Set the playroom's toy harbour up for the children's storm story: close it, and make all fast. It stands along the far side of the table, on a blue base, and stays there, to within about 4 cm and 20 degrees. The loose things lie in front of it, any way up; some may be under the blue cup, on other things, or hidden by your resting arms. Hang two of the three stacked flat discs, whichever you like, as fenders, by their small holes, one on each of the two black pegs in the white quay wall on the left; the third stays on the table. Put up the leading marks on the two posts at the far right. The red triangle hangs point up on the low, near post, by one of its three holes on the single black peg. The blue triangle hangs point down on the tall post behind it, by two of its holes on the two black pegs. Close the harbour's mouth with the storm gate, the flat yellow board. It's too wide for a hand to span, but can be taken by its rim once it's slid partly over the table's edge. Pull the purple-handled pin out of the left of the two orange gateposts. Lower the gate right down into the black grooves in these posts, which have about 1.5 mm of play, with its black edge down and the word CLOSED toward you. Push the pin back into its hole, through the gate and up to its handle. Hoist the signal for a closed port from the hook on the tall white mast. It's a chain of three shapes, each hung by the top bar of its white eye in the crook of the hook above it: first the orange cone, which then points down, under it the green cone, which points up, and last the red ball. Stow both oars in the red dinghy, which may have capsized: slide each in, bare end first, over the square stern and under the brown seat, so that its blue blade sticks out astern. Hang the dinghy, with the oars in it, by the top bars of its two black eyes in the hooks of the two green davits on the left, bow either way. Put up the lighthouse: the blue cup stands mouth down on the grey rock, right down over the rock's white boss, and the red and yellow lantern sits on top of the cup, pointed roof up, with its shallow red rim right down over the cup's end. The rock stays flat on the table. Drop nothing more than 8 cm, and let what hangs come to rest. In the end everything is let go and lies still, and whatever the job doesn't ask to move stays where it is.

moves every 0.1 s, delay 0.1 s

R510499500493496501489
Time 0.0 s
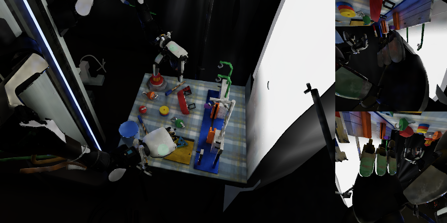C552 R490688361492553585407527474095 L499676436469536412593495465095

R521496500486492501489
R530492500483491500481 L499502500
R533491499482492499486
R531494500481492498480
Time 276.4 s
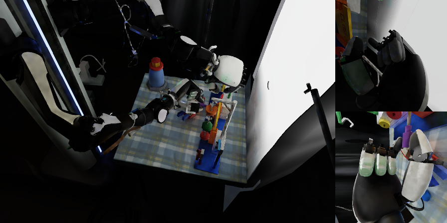C552 R533687404558581500474519405017 L548654393503596473598492483013

R507499500
R505499500
R503498501
R502498502
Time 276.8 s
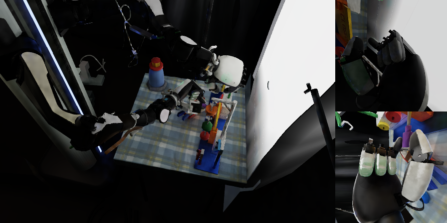C552 R535687403558581500474518405017 L548654393503596473598492483013

R501498502
R501498501
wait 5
R501500500
R503499500
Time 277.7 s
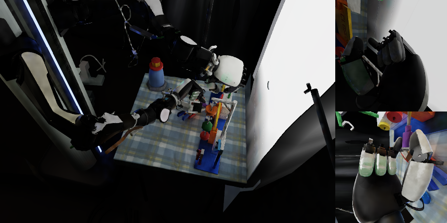C552 R535687404558581500474518405017 L548654393503596473598492483013

R503499500
R503499500
R503500500
R504500499
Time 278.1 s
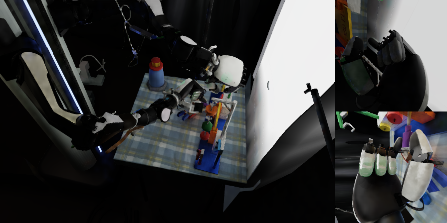C552 R536687404558581500474518405017 L548654393503596473598492483013

R505499499
R507499498
R508499498
R509499498
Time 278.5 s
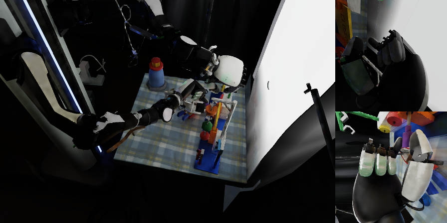C552 R538687403558582500474518405017 L548654393503596473598492483013

R507499498
R507499499
R507499499
R507499499
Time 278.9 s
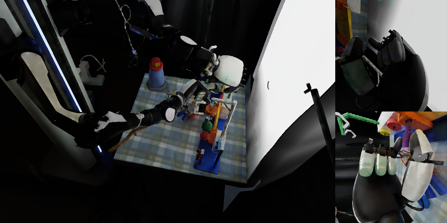C552 R541687403558582500474518405017 L548654393503596473598492483013

R506499498
R505499499
R503498500
R500500500
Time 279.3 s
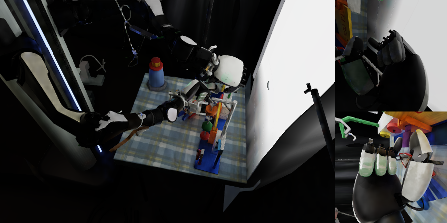C552 R542687402558582500474519405017 L548654393503596473598492483013

hold
R499500500
hold
hold
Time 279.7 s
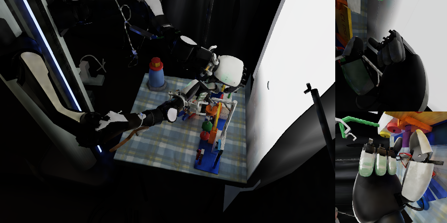C552 R542687402558582500474519405017 L548654393503596473598492483013

R500500499500500500522
R500500499500500500522
R500500499500500500514
R499500500500500500509
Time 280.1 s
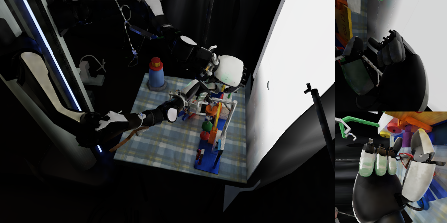C552 R542687402558582500474519405024 L548654393503596473598492483013

R500500500500500500507
R500501500500500501506
R500500500500500501505
hold
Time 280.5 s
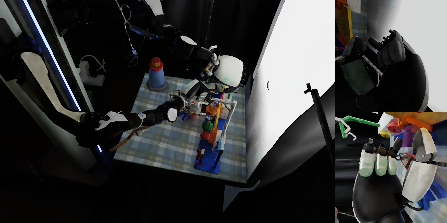C552 R542687402558582500474519405028 L548654393503596473598492483013

hold
hold
hold
hold
R489494503 L500503502502508498506
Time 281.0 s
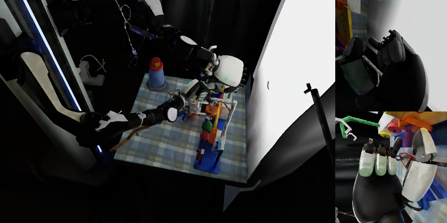C552 R542687403558582500474519405028 L548654393503596473598492483013

R478489507 L501505504503515495506
R471487505504501504500 L501507507503519494508
R471488500507502508500 L501508510504519494507
R472490489509504511500 L501508510504519494508
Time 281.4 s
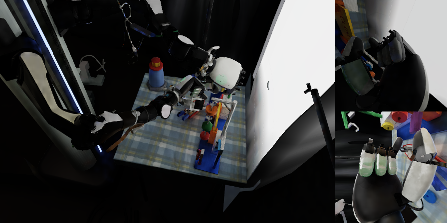C552 R533683405554584504472521406028 L548656394504597477591487461016

R471490482510506513500 L501507509503519494507
R472492476511508514500 L500508509503518494508
R474493472511508514500 L500508510503518494507
R477495468511508514500 L500508510504519494509
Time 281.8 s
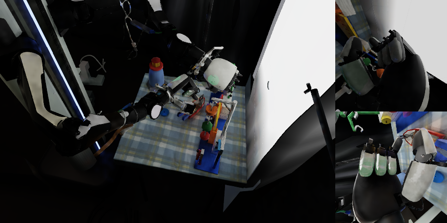C552 R522680400537592513460529413028 L548658396507598481576482438020

R480494466510509514500 L499508510503519494508
R482495465510510513500 L498508510502518493509
R483495465509510512500 L498509510503518493508
R483497465509510513500 L498509511503518492509
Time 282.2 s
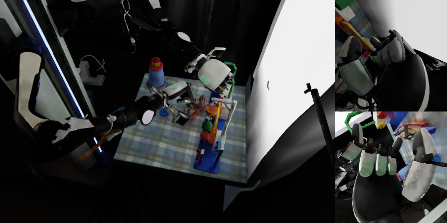C552 R515679389520595524444531423028 L548661399513598484555480419025

R483497464509510513500 L497509510502518493507
R483498464509510512500 L497510512503518492508
R483498463509511512500 L496509512502517492507
R482499464508511513500 L495510513502517491509
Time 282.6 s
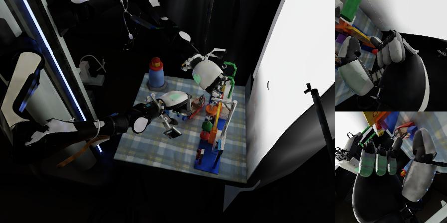C552 R508679378505593537429529436028 L546665402520597484531478408029

R482499465508511512500 L495510513501517491508
R482500465508511512500 L494511513501517491509
R481501465508511513500 L494510514501517490508
R482500464507511512500 L494510515501516490509
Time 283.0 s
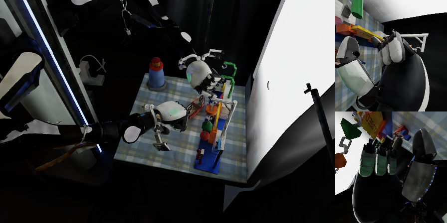C552 R500679367493586550416521451028 L543668405530593480504477403034

R482500464507511512500 L494510515501516489508
R482500463508512512500 L493510514502516489507
R483500462507512512500 L493511514502516490506
R482499463507512513500 L493510513501517490506
